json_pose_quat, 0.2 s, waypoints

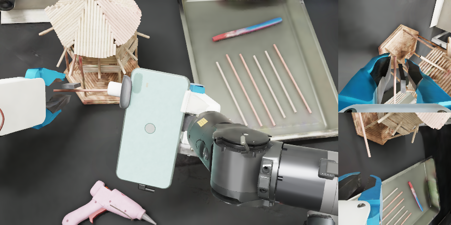R 277 -106 117, 67 -1 -74, 71 -26 65, 15. L 332 89 93, 53 -40 -75, 79 -9 60, 3. Camera 5 32 697, 39 -18 -90, -19 -98 11
{"right": {"position": [0.277, -0.106, 0.117], "rotation": [0.223, 0.743, 0.565, 0.282], "gripper": 0.015}, "left": {"position": [0.332, 0.089, 0.093], "rotation": [0.341, 0.732, 0.583, 0.089], "gripper": 0.003}}

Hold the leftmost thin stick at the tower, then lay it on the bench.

{"right": {"position": [0.277, -0.121, 0.116], "rotation": [0.173, 0.803, 0.503, 0.269]}, "left": {"position": [0.308, 0.096, 0.052], "rotation": [0.242, 0.751, 0.614, 0.026], "gripper": 0.000}}
